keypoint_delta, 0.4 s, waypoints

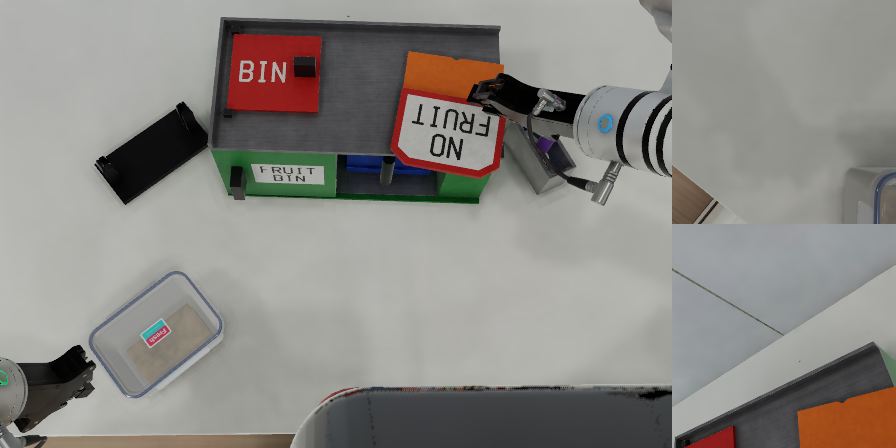R 144 592 323, -45 72 53, 78 60 -15, 18. L -249 704 71, 16 98 14, 72 -21 66, 0. Camera 791, 0 95 32, 100 0 0

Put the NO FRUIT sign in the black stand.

R557567426460404522427420527 L500500500
